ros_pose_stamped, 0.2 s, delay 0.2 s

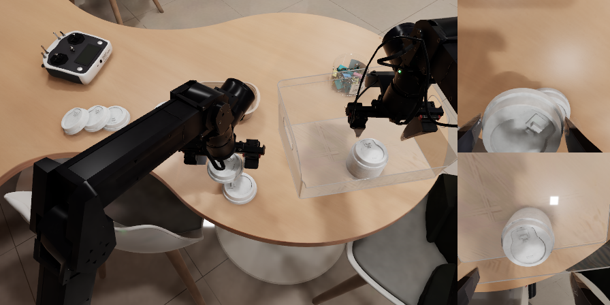R 427 -280 129, 4 0 -100, -7 -100 0, 87. L 403 43 69, 20 -5 -98, -12 -99 3, 80. Camera 2 2 699, 56 4 -83, 1 -100 -5
right_pose: {position: {x: 0.4267, y: -0.2803, z: 0.1291}, orientation: {x: -0.999, y: 0.036, z: -0.022, w: 0.000}}
right_gripper: {position: 0.0871}
left_pose: {position: {x: 0.4027, y: 0.0429, z: 0.0688}, orientation: {x: 0.993, y: -0.057, z: 0.101, w: 0.019}}
left_gripper: {position: 0.0803}

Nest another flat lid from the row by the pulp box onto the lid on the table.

right_pose: {position: {x: 0.4267, y: -0.2804, z: 0.1290}, orientation: {x: -0.999, y: 0.037, z: -0.022, w: 0.000}}
right_gripper: {position: 0.0878}
left_pose: {position: {x: 0.3853, y: 0.0258, z: 0.0632}, orientation: {x: 0.995, y: -0.057, z: 0.084, w: 0.011}}
left_gripper: {position: 0.0660}
